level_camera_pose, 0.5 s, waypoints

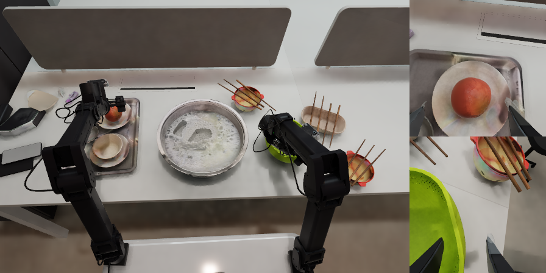R 382 807 430, 75 66 -1, 28 -34 -90, 45. L -382 779 640, -15 69 71, 98 1 20, 87. Camera 915, 1 84 54, 100 -2 0
R595702358575566499528466410045 L404695410485569571598501520087

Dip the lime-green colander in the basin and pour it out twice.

R596702358575566499528467410044 L405692409486571569598500520088
